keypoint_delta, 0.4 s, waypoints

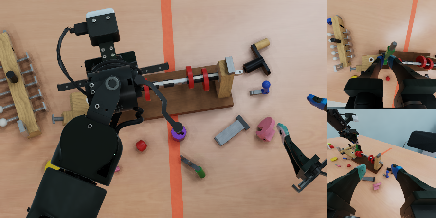R 205 762 227, -65 11 75, 75 -7 66, 58. L -82 798 316, -10 86 50, 98 -1 21, 7. Camera 918, 0 95 30, 100 0 0

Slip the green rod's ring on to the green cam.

R486490503516520514508520498 L499502495511496508485496504
